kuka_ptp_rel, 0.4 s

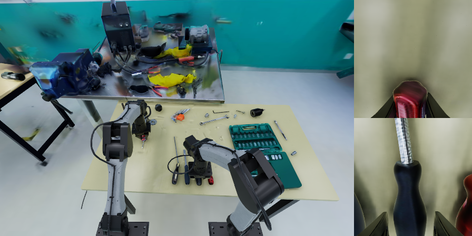R joints 30 95 54 -52 -1 30, 223 -97 22, -3 -1 -100, 0 -100 1, 43. L joints -3 140 120 -72 1 -10, 464 203 13, -4 -1 -100, 13 -99 0, 25. Camera -113 -15 809, 68 2 -74, 1 -100 -3

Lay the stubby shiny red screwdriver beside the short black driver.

R: PTP_REL {A1 -0.29, A2 -1.10, A3 2.96, A4 -3.99, A5 -0.41, A6 0.20}
R: GRIP(44.4)
L: PTP_REL {A1 0.08, A2 -0.04, A3 0.99, A4 -1.11, A5 0.21, A6 0.08}
L: GRIP(0.0)
